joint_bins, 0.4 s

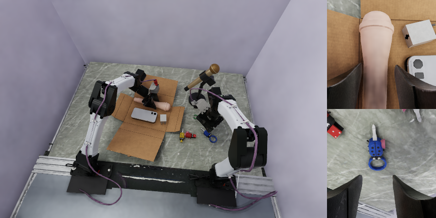R joints 8 88 61 -59 -2 -39, 252 -284 84, 10 5 -99, 73 -68 4, 47. L joints -21 140 108 -54 62 75, 408 24 32, -23 -85 -47, -97 20 12, 49. Camera -173 -46 924, 53 2 -85, 8 -100 2

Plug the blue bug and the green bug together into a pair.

93 89 86 165 79 103 138 126 107 115 126 129 122 145
